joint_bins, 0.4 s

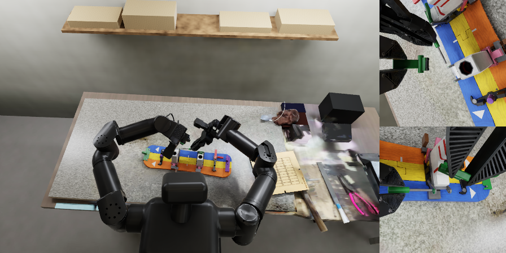R joints 106 -148 -98 -76 -41 38 59, 487 -28 74, -17 59 -79, 96 -8 -26, 10. L joints -92 29 -88 -96 -41 -48 -68, 496 22 187, 44 -11 -89, 47 87 13, 15. Camera -151 -37 1344, 53 2 -85, 5 -100 0

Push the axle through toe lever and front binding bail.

128 128 128 128 128 128 128 0 145 118 144 190 166 128 102 0
